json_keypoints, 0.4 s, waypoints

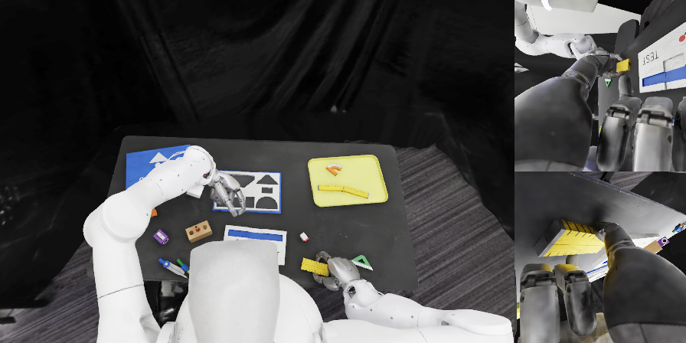R 234 -246 10, 14 48 -86, -96 28 0, 39, tips -47 -73 200, -46 -121 200, -22 -77 99, -3 -78 93, 16 -85 82. L 391 35 176, -90 -30 -32, 42 -36 -83, 21, tips -47 77 196, -47 105 194, -28 75 100, -8 77 94, 9 86 86. Camera 78 -28 1154, 43 -1 -90, -1 -100 0
{"right": {"points": [217.2, -304.2, 113.5, 262.2, -254.6, 9.7, 206.0, -238.2, 9.7], "thumb": [-47.3, -73.2, 199.7], "index": [-46.2, -121.2, 199.6], "middle": [-22.3, -77.1, 98.6], "ring": [-2.7, -78.1, 93.0], "little": [15.9, -85.0, 82.5]}, "left": {"points": [498.8, 71.1, 214.1, 399.8, 27.3, 158.4, 382.5, 42.1, 193.0], "thumb": [-46.7, 76.6, 195.9], "index": [-47.1, 105.2, 194.4], "middle": [-27.6, 74.9, 99.9], "ring": [-7.8, 76.9, 94.1], "little": [9.4, 85.9, 86.2]}}

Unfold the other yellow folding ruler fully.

{"right": {"points": [217.3, -305.2, 124.4, 258.2, -254.4, 20.6, 210.5, -240.3, 20.6], "thumb": [-47.4, -73.1, 199.8], "index": [-46.3, -121.3, 199.6]}, "left": {"points": [491.4, 65.8, 226.2, 401.7, 17.6, 158.4, 377.1, 35.9, 194.6], "thumb": [-47.1, 75.8, 196.3], "index": [-47.5, 106.2, 194.8], "ring": [-7.8, 76.8, 94.2], "little": [9.4, 86.0, 86.1]}}
